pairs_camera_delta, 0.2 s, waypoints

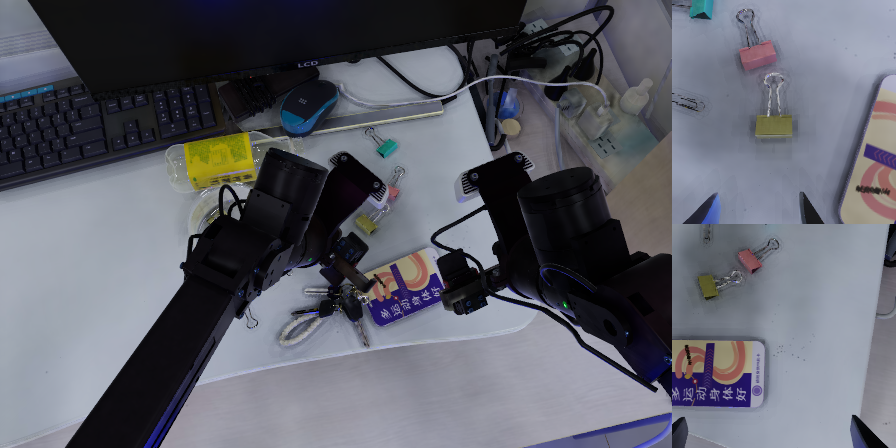R 159 25 672, -23 -14 96, 91 -39 16, 80. L 3 11 768, 40 -6 91, 72 64 -28, 40. Camera 764, -1 -38 -92

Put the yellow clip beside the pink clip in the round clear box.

R: position x=+5 y=+1 z=+0 rotation rx=+0.0 ry=-0.1 rz=-0.2 grip=+8 | L: position x=+7 y=-7 z=-2 rotation rx=+0.0 ry=+0.4 rz=+1.0 grip=-1
